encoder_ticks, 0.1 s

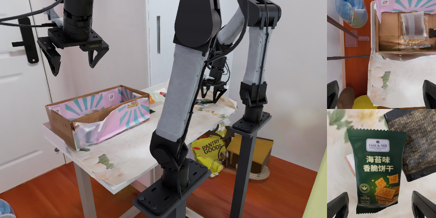R joints -26 92 49 -51 -15 -100, 231 -295 24, 6 25 -97, 96 -27 -1, 74. L joints 20 77 90 -79 9 19, 274 306 271, 43 0 -90, 0 -100 0, 98. Camera -276 573 401, 62 -68 -40, -74 -67 -1
1752,3091,2608,1472,1882,906,74,2278,2924,3076,1147,2148,2260,98

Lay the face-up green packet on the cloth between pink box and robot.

1752,3102,2593,1493,1882,918,74,2278,2924,3076,1147,2148,2260,98
